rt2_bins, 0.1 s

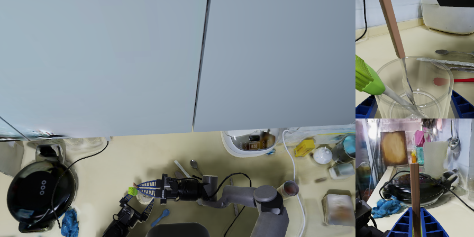R 329 110 201, 10 99 7, 99 -10 -5, 9. L 321 105 80, 78 -61 -11, -62 -79 0, 80. Camera 70 -25 1315, 46 -3 -89, -6 -100 0

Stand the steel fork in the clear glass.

0 128 128 127 128 128 128 255 128 128 128 128 128 128 74
